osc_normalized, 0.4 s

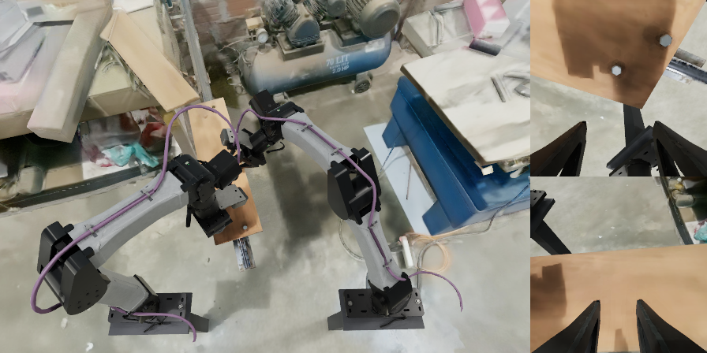R 371 84 858, -24 76 -61, 97 23 -9, 30. L 191 128 870, 0 0 -100, -82 -57 0, 55. Camera -90 -15 1625, 47 1 -88, -2 -100 -2

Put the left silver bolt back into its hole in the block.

[0.022, -0.080, 0.059, -0.008, 0.006, -0.002, -0.41, -0.029, 0.039, 0.049, -0.075, -0.065, -0.003, -0.41]
